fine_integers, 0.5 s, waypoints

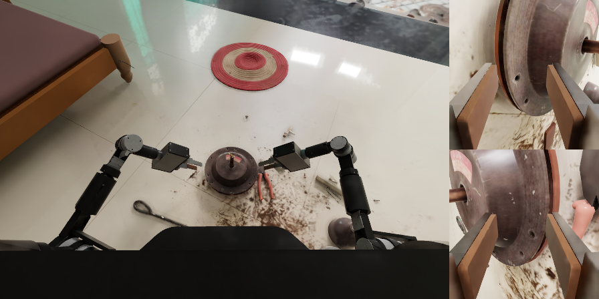R 560 -167 90, 7 76 -64, -5 -64 -76, 30. L 560 116 90, 8 -76 -65, 6 -64 76, 30. Base. Camera 136 1 878, 54 0 -84, 0 -100 0
55982,-16708,8993,-22693,900,-481,3048,56026,11554,8960,22723,1049,566,3021,0,0,0

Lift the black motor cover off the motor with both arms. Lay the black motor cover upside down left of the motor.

57478,-14670,5764,-22693,1041,-421,2987,57047,8642,5689,22645,1064,475,3045,-20,-4,4
